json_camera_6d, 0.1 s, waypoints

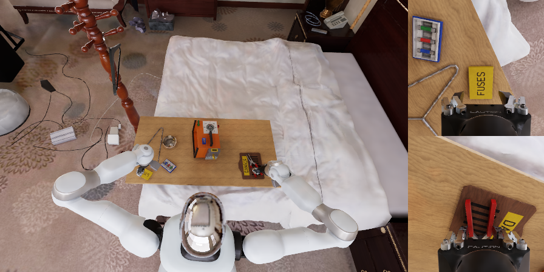R 336 209 1391, -20 7 98, -93 29 -21, 48. L -373 213 1315, -25 42 87, -46 74 -49, 71. Camera 1411, 2 -54 -84
{"right": {"position": [0.336, 0.209, 1.391], "rotation": [0.298, 0.954, -0.004, -0.933, 0.291, -0.212], "gripper": 0.048}, "left": {"position": [-0.373, 0.213, 1.315], "rotation": [0.853, 0.523, -0.003, -0.457, 0.743, -0.488], "gripper": 0.071}}

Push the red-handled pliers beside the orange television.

{"right": {"position": [0.336, 0.209, 1.392], "rotation": [0.297, 0.955, -0.006, -0.935, 0.289, -0.208], "gripper": 0.044}, "left": {"position": [-0.372, 0.214, 1.315], "rotation": [0.853, 0.522, -0.004, -0.458, 0.744, -0.486], "gripper": 0.072}}
